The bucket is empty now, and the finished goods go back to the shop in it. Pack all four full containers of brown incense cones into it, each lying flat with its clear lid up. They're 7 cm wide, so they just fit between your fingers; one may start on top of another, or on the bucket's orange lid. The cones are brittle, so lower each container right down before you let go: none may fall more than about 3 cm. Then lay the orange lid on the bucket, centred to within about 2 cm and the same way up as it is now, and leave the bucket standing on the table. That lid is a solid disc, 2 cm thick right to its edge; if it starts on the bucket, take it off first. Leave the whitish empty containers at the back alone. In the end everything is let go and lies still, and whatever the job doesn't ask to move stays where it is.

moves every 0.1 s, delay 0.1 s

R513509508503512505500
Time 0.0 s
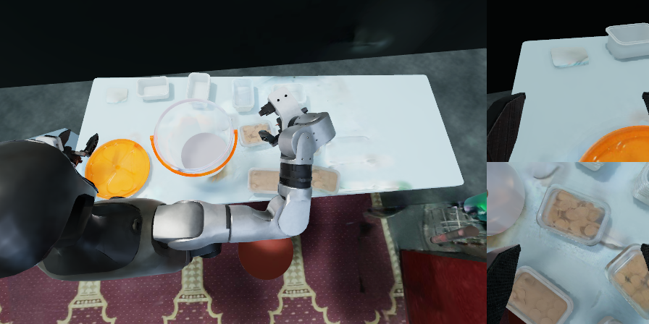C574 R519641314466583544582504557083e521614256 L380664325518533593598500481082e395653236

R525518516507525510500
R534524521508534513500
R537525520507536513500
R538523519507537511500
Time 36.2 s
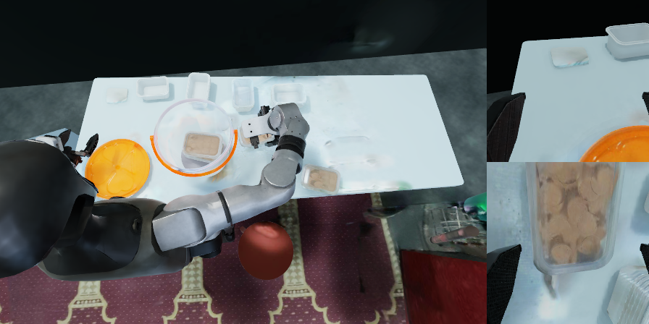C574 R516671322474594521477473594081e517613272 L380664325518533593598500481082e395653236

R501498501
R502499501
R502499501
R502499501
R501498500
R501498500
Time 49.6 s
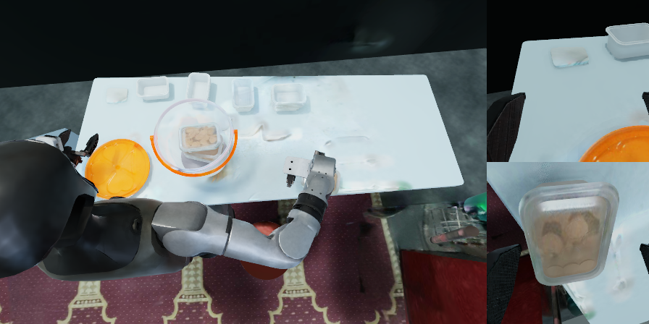C574 R554671286519597515524481595081e521613243 L380664325518533593598500481082e395653236

R498506494
R499504497
R500511497
R501518497
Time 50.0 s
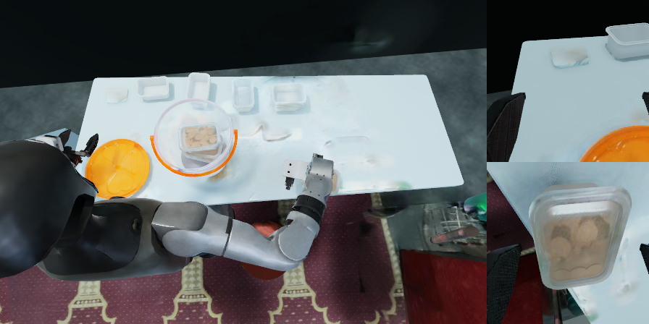C574 R553673285519597514523482596081e521614243 L380664325518533593598500481082e395653236

R504517504
R505512508
R505506506
R504507498
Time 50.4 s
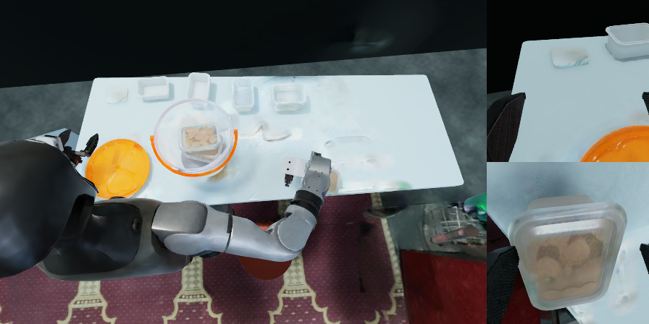C574 R553678289518597516523480595081e521617246 L380664325518533593598500481082e395653236

R503509494
R502507496
R500508495495500501500
R500508495491500502500
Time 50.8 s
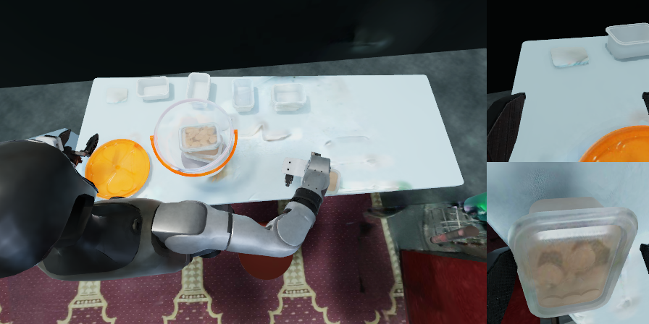C574 R554680288518597514523482596081e521619248 L380664325518533593598500481082e395653236

R500509492487500502500
R502508489485500502500
R503507488484500502500
R504504489489500501460
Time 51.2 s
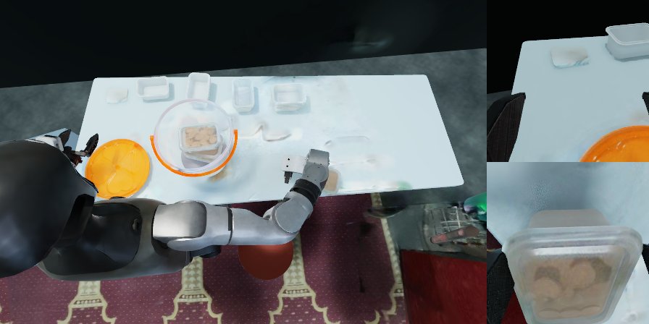C574 R553683289514599502523494597081e520621255 L380664325518533593598500481082e395653236

R504503487492500500460
R502502489496500500460
R501502491496500500460
R501502491496500500460
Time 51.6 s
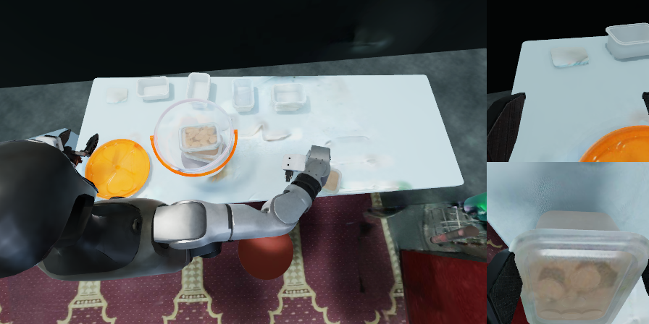C574 R554683289514599499523497597071e520621258 L380664325518533593598500481082e395653236

R501502491496500500490
R501502491496500499490
R501502491496500499490
R501502492497500500490
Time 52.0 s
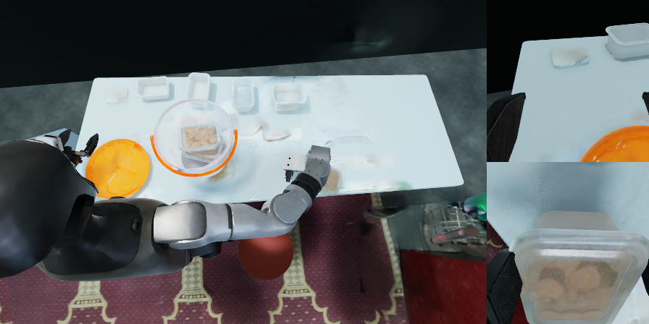C574 R554683289514599499523498597071e520621258 L380664325518533593598500481082e395653236

R501502492497500500490
R501502491497500500490
R501502491496501500490
R501502492497501500490
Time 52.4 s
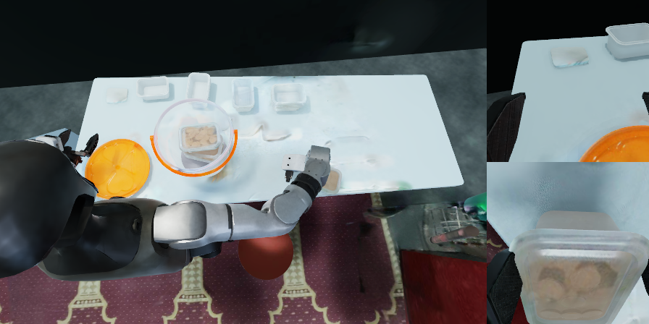C574 R554683289514599499523498597071e520621258 L380664325518533593598500481082e395653236

R501502491497501500490
R501502491497500500490
R501502493
R501502493497500500490
R501502492497500500490
R501502491496500500490
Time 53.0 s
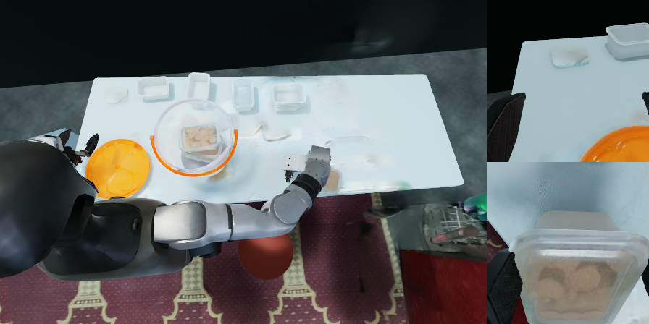C574 R554683289514599499522498597072e520621258 L380664325518533593598500481082e395653236

R501502492496500500490
R499486494497498500490
R497470497497496500490
R486458517501485501490
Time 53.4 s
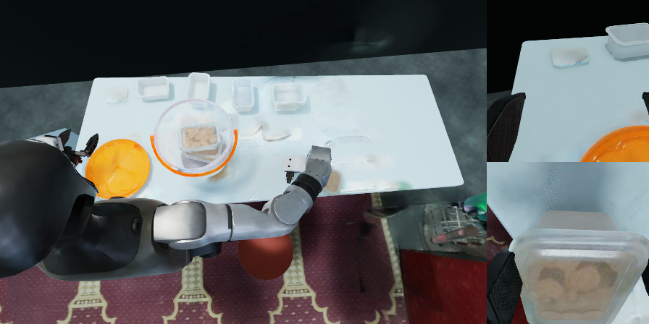C574 R554680284515599493521504598072e520619257 L380664325518533593598500481082e395653236

R475454542506474504490
R467458547507466504490
R464462545507464504490
R461463543509464503490
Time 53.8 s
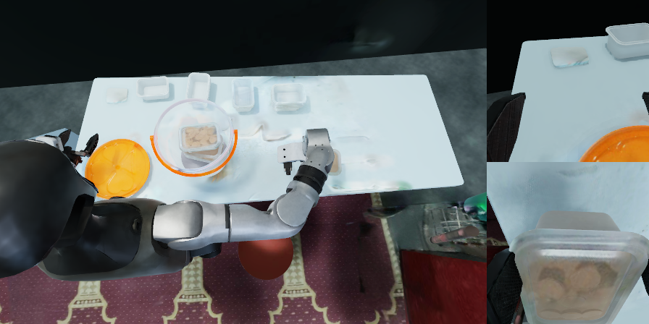C574 R548667298513599504493497600072e521613258 L380664325518533593598500481082e395653236

R459463542509464502490
R458463538510465501490
R457462537511465501490
R457462532512466499490
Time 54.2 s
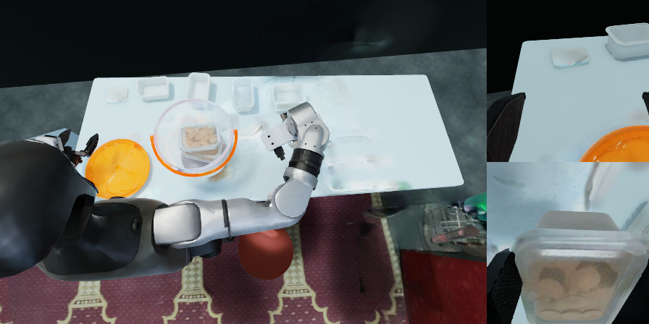C574 R535655314506598521452484586072e521609263 L380664325518533593598500481082e395653236

R456461529512466498490
R455460524512466496490
R453459521513466496490
R451464513512466494490e496487510
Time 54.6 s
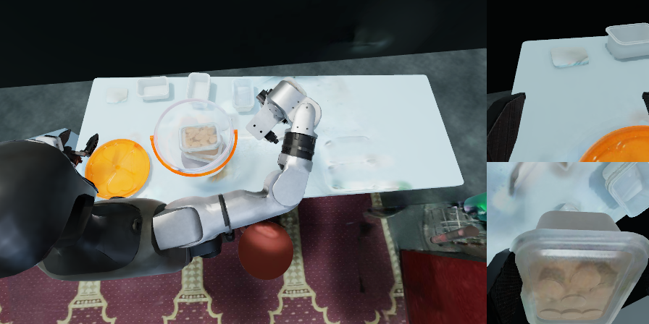C574 R518639327496592540419474553072e519606269 L380664325518533593598500481082e395653236

R448465509512465494490e495487511
R449471501509466492490
R449478496507467492490
R464489493503477494490
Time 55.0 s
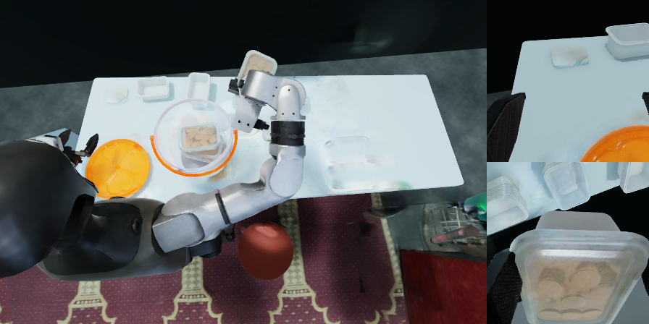C574 R503628331488587548404477518072e517603273 L380664325518533593598500481082e395653236

R477494494501486497490
R490498496500494499490e500493499
R493498498500496500490e500494498
R498499499
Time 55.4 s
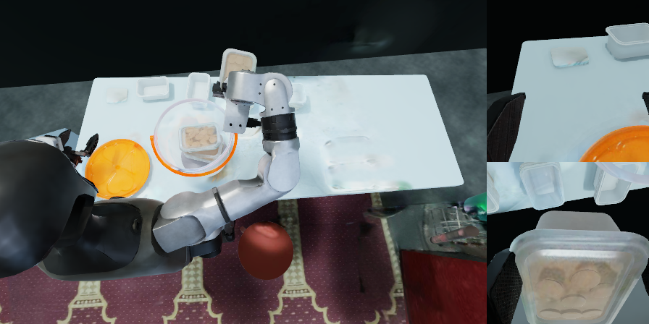C574 R496626330484586548402481501072e516601275 L380664325518533593598500481082e395653236

R499499499
R499498499
R499498499
R500498499
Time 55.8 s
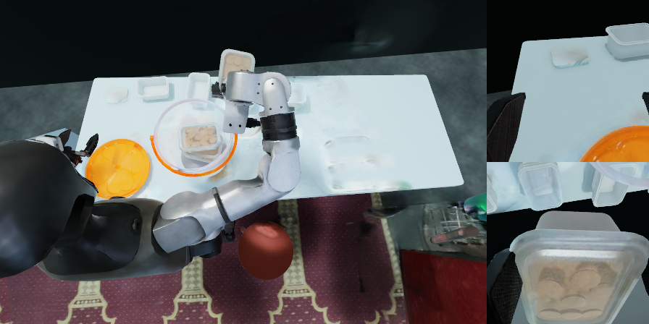C574 R495626330484587547402481500072e516601274 L380664325518533593598500481082e395653236

R500497500
R500497500
R500497500
hold
R499498499
R499498499
R483501488499489496490
R468504477497477491490
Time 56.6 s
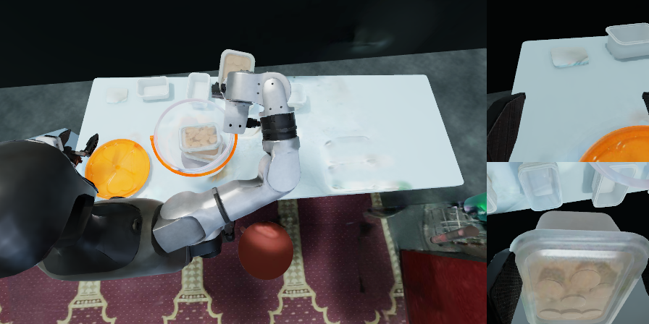C574 R495626330484587547402482499072e516600274 L380664325518533593598500481082e395653236

R458510466494470488490
R458516462491469488490
R465524462487473489490
R470527463486476490490e493495510
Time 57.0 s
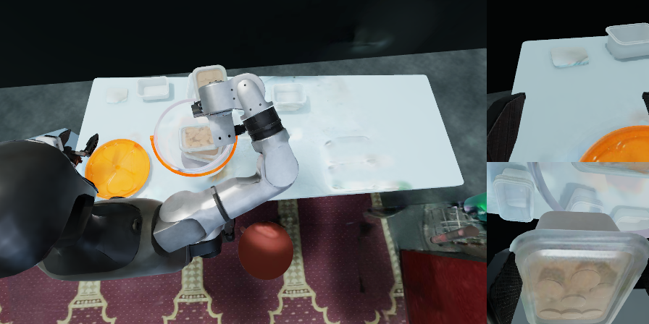C574 R482629321483592537405495469072e515599276 L380664325518533593598500481082e395653236

R478530467486480490490e493496510
R483532469485484490490
R490532477487489491490
R492528482491493493490
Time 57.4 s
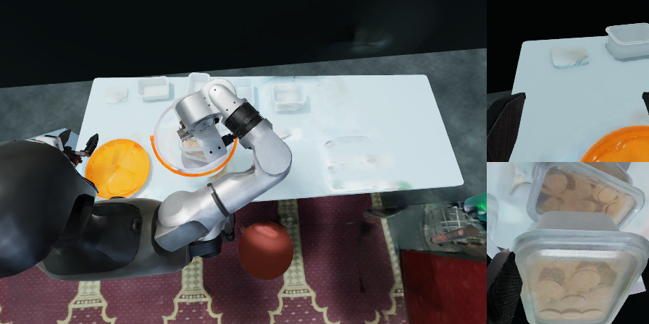C574 R474639310488598518415499447072e513599280 L380664325518533593598500481082e395653236

R496521490495498496490
R498517496e500501500
R499511499499502500490e501497498
R500508499
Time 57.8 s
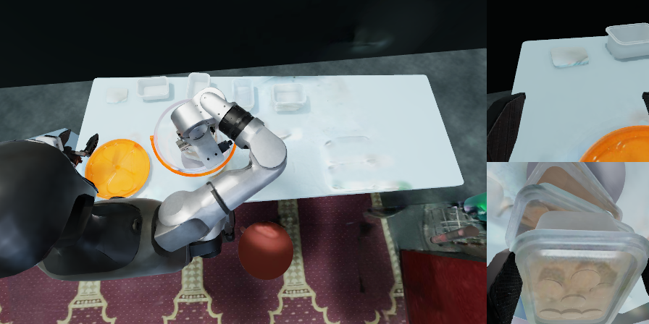C574 R473646307492599512417500444072e511602283 L380664325518533593598500481082e395653236

R500505499500502500514
R500502499500501500511
R500500499500500500510
hold
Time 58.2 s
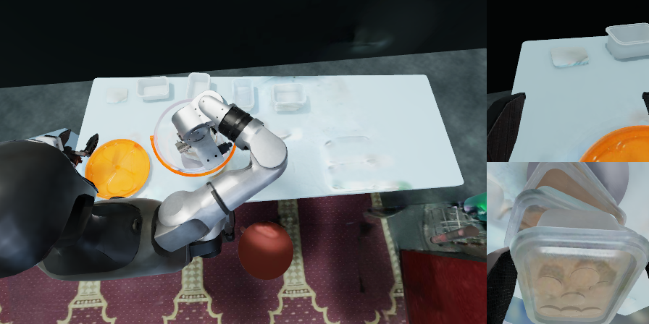C574 R473648307492599512416500445080e512601282 L380664325518533593598500481082e395653236

hold
hold
R500485498 L501518508492505498460
R501471497 L503535516484510496460
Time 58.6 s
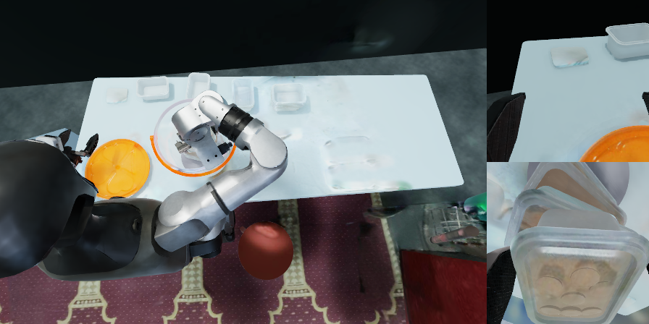C574 R473648307493599513416501445081e512601282 L380664325518534592598499481076e394653237

R503463510505501507500 L503544518480512495460
R506466523510502512500 L503544513480510495460
R513473538517507514500 L502532507486507497463
R520479546521511511500 L501520504490504498479
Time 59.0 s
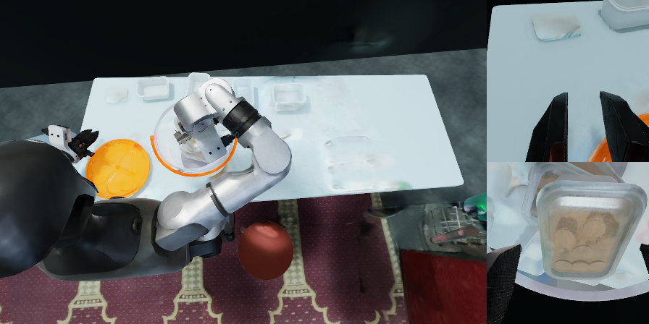C574 R474637312485597521415498447081e513597279 L382677330531550581595490469012e387652245

R531484546521517510500 L500509501495502499500
R537485545521520509500 L499503501
R549488539520524507500e512500474
R555489536518526506500e511495472 L499499502
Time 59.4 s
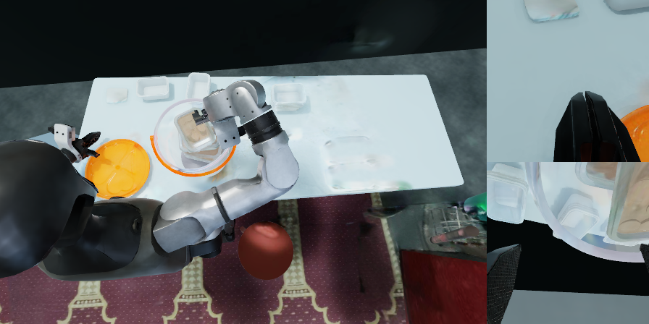C574 R485636324481589542407497465081e516601274 L382682330534554577594486468000e386651248

R563492527515526501500 L499498502
R561498519511524499500 L499498502
R567500510508524494500 L499498502
R565500505507523493500 L499498502
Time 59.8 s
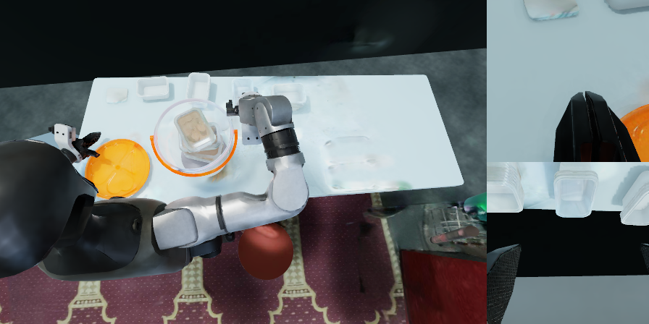C574 R508639329498585553400500496081e519599265 L382682330534554576594486468000e386651248

R564499501506522492500 L499498502
R561498499505521491500 L499499501
R545498498503515493500
R529499497501509495500
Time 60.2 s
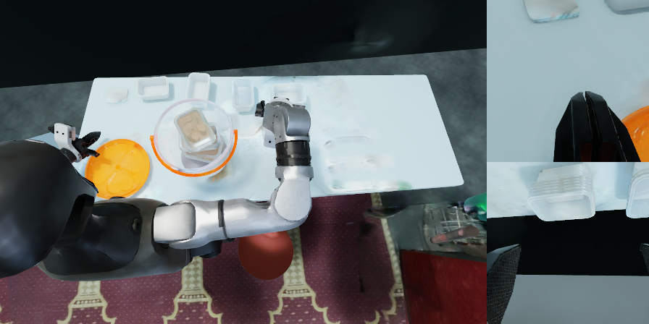C574 R529642328518582554402508521081e521600261 L382681331534554577594487468000e386651248

R513498499501504497500
R506499499
R502498500
R502498500
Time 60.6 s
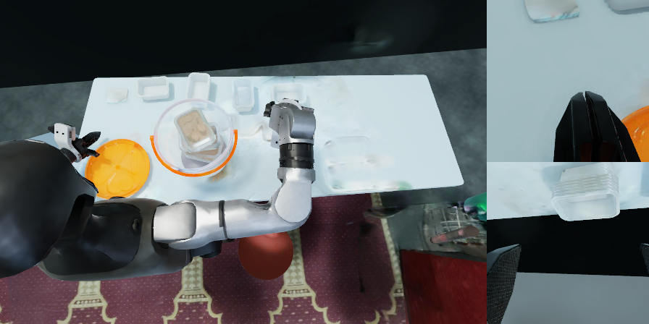C574 R534642327523582553404511526081e521601260 L382681331534555577594487468000e386651248

R502498500
R502498500
R502498500
hold
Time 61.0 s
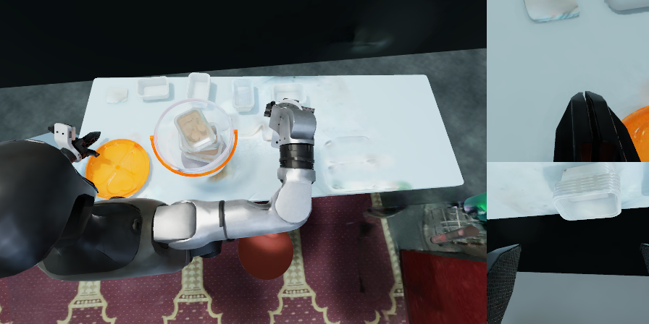C574 R534641327524581553404511527081e521601260 L382681331534555577594487468000e386651248

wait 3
L497508496498499501500
L494517492495497502500
L494523488494497502500
L495526485493497502500
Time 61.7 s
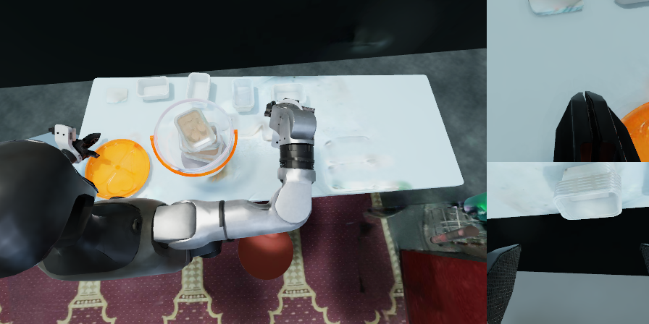C574 R534641327524581553404511527081e521601260 L381684329532557576594488469000e386651248

L506518481495500499500
L515510477498503497500
L521503474500506495500
L524500474501507494500
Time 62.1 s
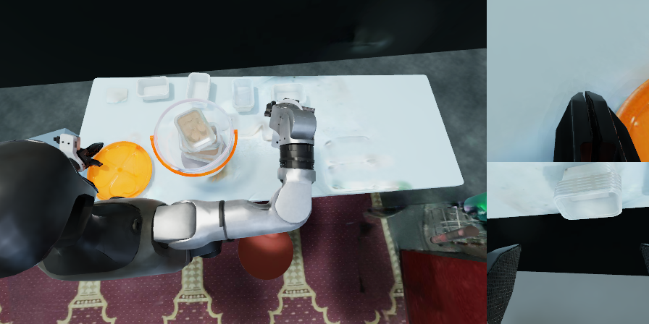C574 R534641327524581553404511527081e521601260 L382690322532561572594486470000e387652243

L525498475502506494500
L526498475502506494500
L526498474501506494500
L525498475500505494500
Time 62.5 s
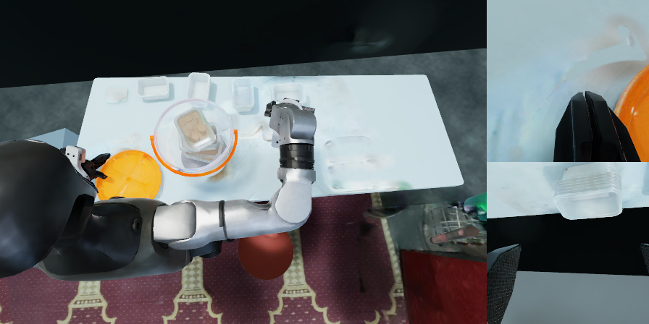C574 R534641327524581553404511527081e521601260 L389690313540558570591482463000e390652234

L524498476500504494500
L522498477500504494500
L517499483500503495500
L513499488500502496500
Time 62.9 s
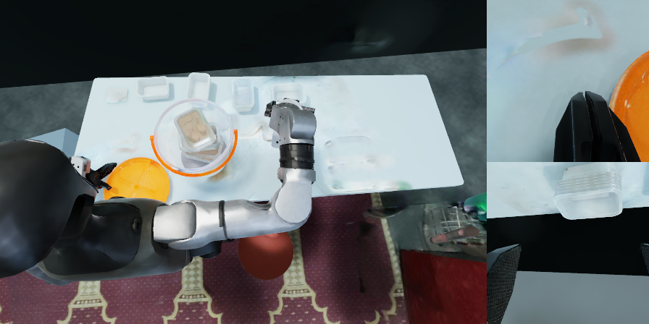C574 R534641327524581553404511527081e521601260 L396690305547556568588477459000e393650228

L509500493
L506500495
L504501496
L504501496
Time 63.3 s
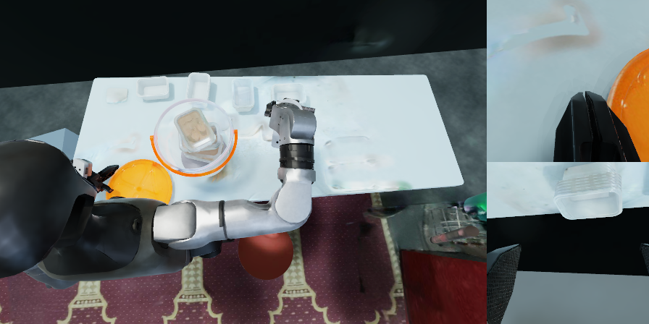C574 R534641327524581553404511527081e521601260 L398689304548555568587476457000e394650226

L504501496
L504501496
L503501496
L503501496
L502501497
L502501497
L502501497
L502501498
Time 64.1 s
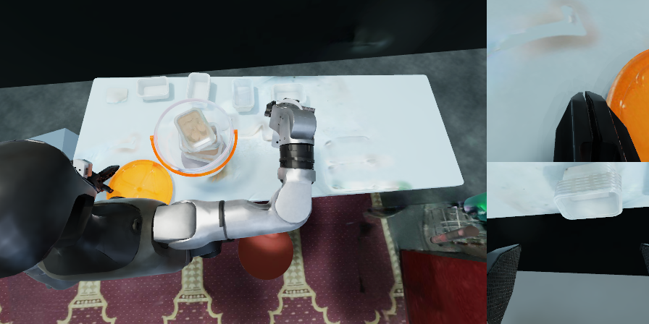C574 R534641327524581553404511527081e521601260 L399689304549555568587476457000e394650226

L502501499
L502501499
L501501498
L501501498
L501501498
L501501499
L501501499
L501501498
L501501498
L506501508500501500500
L511501518501501501500
L517502509500502500500
L519505492497503499500
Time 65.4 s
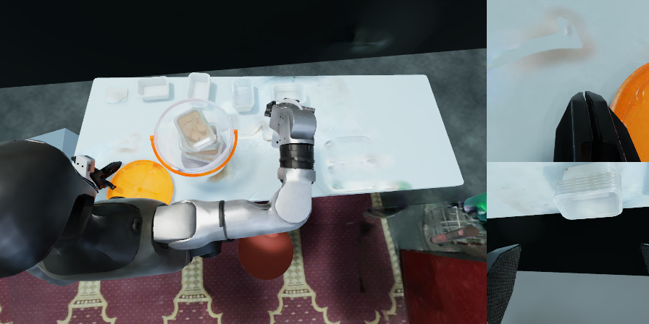C574 R534641327524581553404511527081e521601260 L401688307550553568586476455000e394651228

L515503485497503499500
L512501487498503499500
L507500493
L504501497
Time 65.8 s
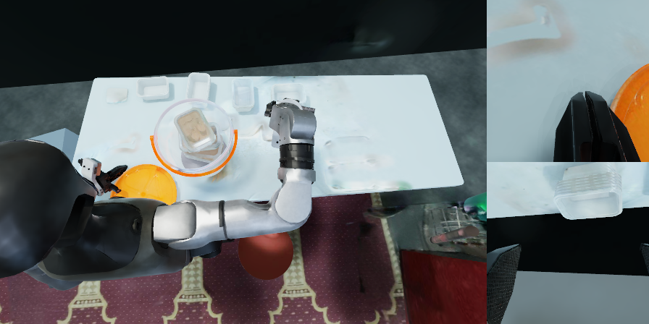C574 R534641327524581553404511527081e521601260 L406689303552555565585474454000e395650226

L502501499
L502501499
L501501498
L501501499
L501501499
L501501499
L501501499
L501501499
L501501499
L501501499
hold
L497486504
L493472508500500501500
L488468510504500511540
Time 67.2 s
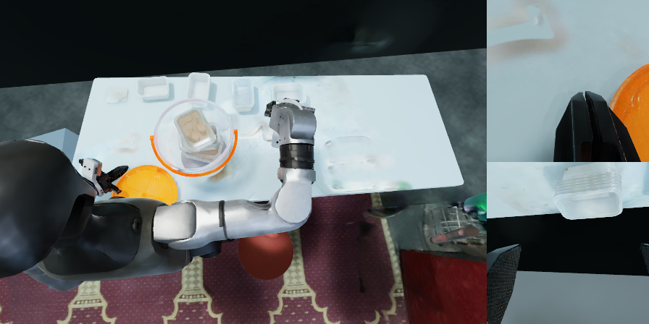C574 R534641327524581553404511527081e521601260 L406687303553555564584474453000e395650225

L486471509507501519540
L484480505511501529540
L483485502512501534540
L484487500515501537539
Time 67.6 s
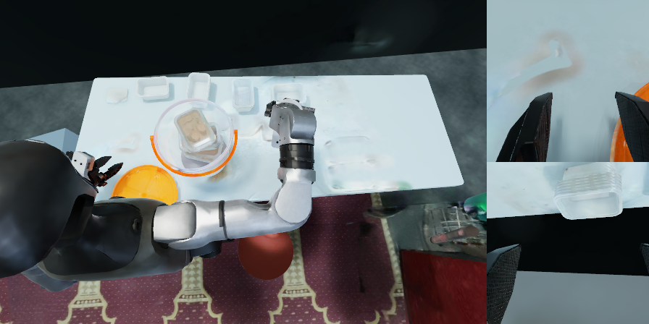C574 R534641327524581553404511527081e521601260 L401679306541561568587498451051e392648224

L484486499516501538524
L485487495517502538508
L486487493517503538500
L487487488517505537500
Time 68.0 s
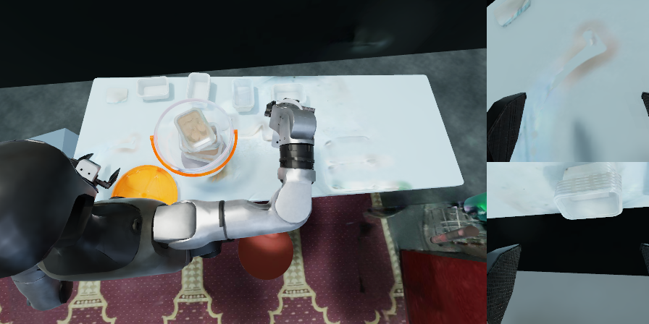C574 R534641327524581553404511527081e521601260 L393674304511559580575548455081e392642215

L489486484517507537500
L491488477516510536500
L493490472516512536500
L497493466515515532500
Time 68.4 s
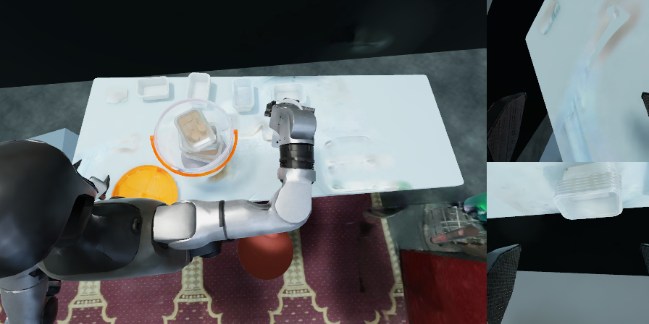C574 R534641327524581553404511527081e521601260 L388669297496546589548578461081e392633207

L498495462514517529500
L502499459512520524500
L504503456511521521500
L510509453510525516500
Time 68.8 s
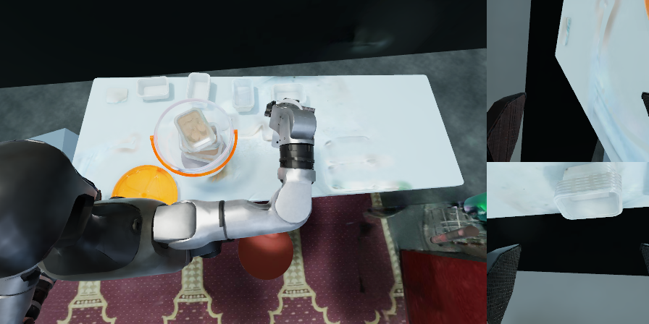C574 R534641327524581553404511527081e521601260 L389666285502529596512595471081e389623202

L514515450508528512500
L520524451506531506500
L525530452505533502500
L526532458503532500500
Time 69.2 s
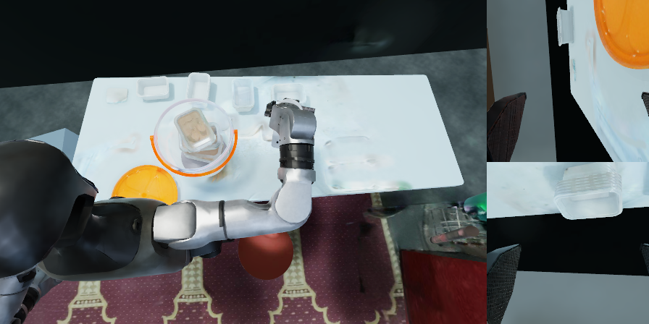C574 R534641327524581553404511527081e521601260 L398671269536516592490599486081e384623205

L524532462500530499500
L517524472498520499500
L509517479497513499500
L503508486498505500500e492501507
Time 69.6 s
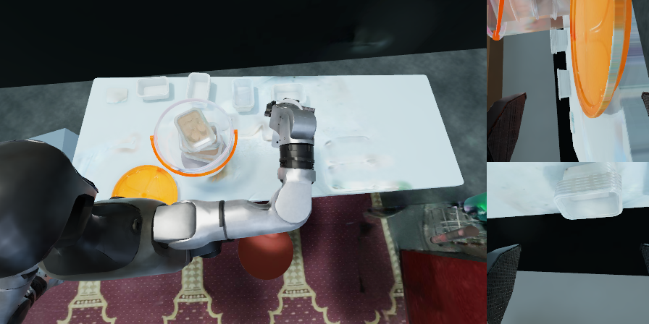C574 R534641327524581553404511527081e521601260 L406679261560513579489599492081e380630211

L500505491498502500500e493498505
L498502494
L497502497
L496502497
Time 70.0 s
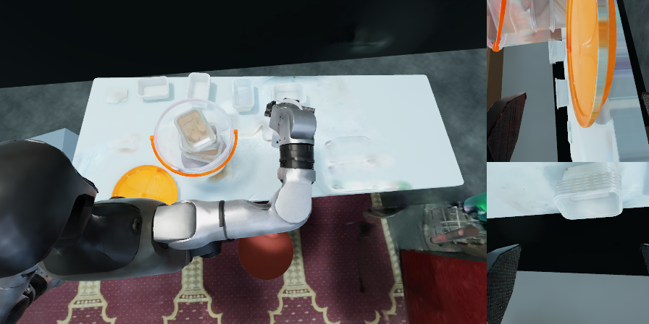C574 R534641327524581553404511527081e521601260 L407679259562513577489599492081e379630212

L497502497
L497502496
L497502497
L497502497
L496502497
L497502497
L496502497
L497502496
L503502503
L509503510498499501500
L513503516
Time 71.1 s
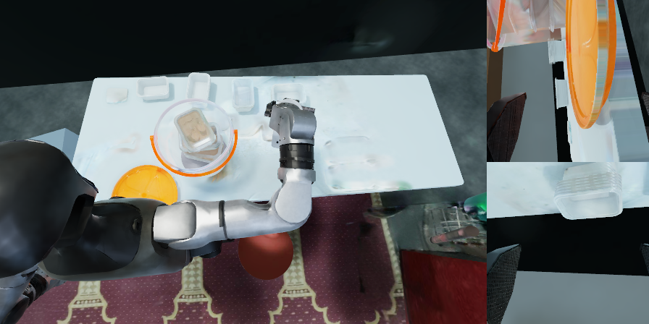C574 R534641327524581553404511527081e521601260 L408680260562514577488599492081e379630212

L514503517
L511502513e495501505
L508502508e494499505
L503502502
